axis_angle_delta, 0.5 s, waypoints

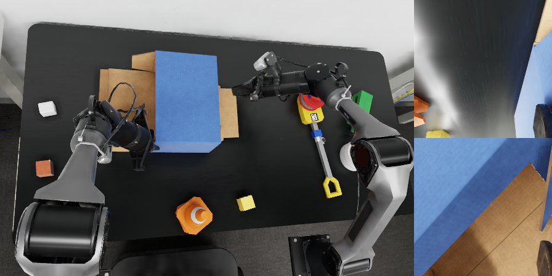R 470 -126 87, 14 74 -66, 60 -59 -53, 0. L 329 117 72, -8 -53 -84, 99 -13 -1, 3. Camera 163 197 850, 22 -27 -94, -12 -96 25

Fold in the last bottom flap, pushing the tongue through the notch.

right position: -4.2 -3.7 0.1; rotation: -0.57 -0.17 0.81 1.9
left position: -0.1 -0.5 0.2; rotation: -0.43 -0.35 -0.83 1.6; gripper: 0.0
